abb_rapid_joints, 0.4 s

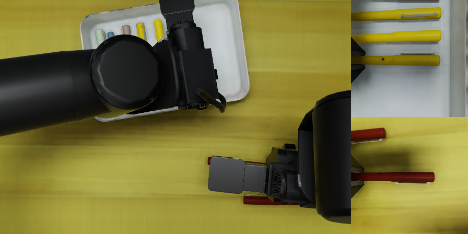R joints -81 -40 122 -124 -78 61 -20, 224 -159 15, 0 1 -100, 100 -9 0, 12. L joints -70 19 -107 -87 154 4 67, 368 -6 20, -1 0 -100, 17 -99 0, 12. Camera 300 2 698, 2 2 -100, 0 -100 -2
T_ROB_R: MoveAbsJ [-80.9,-39.9,122.3,-123.8,-77.6,61.3,-20.0], vmax, fine, tool0;
T_ROB_R: g_MoveTo 11.7;
T_ROB_L: MoveAbsJ [-69.6,19.0,-106.8,-86.9,153.9,3.5,66.6], vmax, fine, tool0;
T_ROB_L: g_MoveTo 11.6;

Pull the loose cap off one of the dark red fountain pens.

T_ROB_R: MoveAbsJ [-80.9,-39.8,122.3,-123.7,-77.6,61.3,-20.0], vmax, fine, tool0;
T_ROB_R: g_MoveTo 0.0;
T_ROB_L: MoveAbsJ [-68.6,19.1,-105.7,-86.6,153.0,4.0,67.1], vmax, fine, tool0;
T_ROB_L: g_MoveTo 27.0;
